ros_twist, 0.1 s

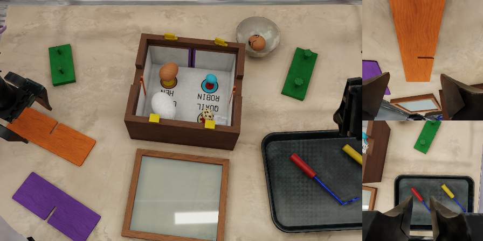R 275 -311 242, 70 4 -71, 7 -100 1, 29. L 338 355 72, 0 -1 -100, 89 -46 1, 90. Camera 0 2 855, 40 0 -92, -1 -100 0

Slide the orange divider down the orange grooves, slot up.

right_twist: {linear: {x: 0.000, y: 0.000, z: 0.000}, angular: {x: 0.00, y: 0.00, z: 0.00}}
right_gripper: {position: 0.030}
left_twist: {linear: {x: 0.012, y: 0.023, z: -0.009}, angular: {x: 0.00, y: 0.00, z: 0.00}}
left_gripper: {position: 0.090}
